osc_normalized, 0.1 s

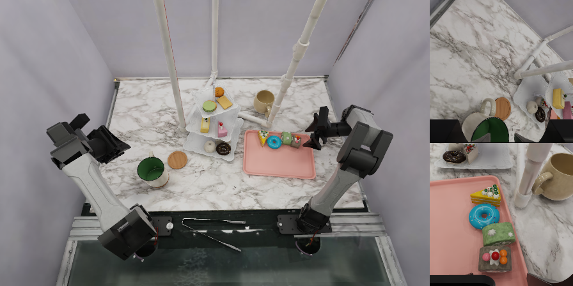R 353 -370 61, 28 73 -62, 95 -32 5, 72. L 210 344 243, 68 -23 -69, 31 -77 56, 32. Camera -167 42 961, 49 -1 -87, -1 -100 0

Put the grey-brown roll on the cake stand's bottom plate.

[0.007, 0.019, -0.026, 0.003, 0.000, 0.004, -0.95, 0.000, 0.000, 0.000, 0.000, 0.000, 0.000, 0.13]
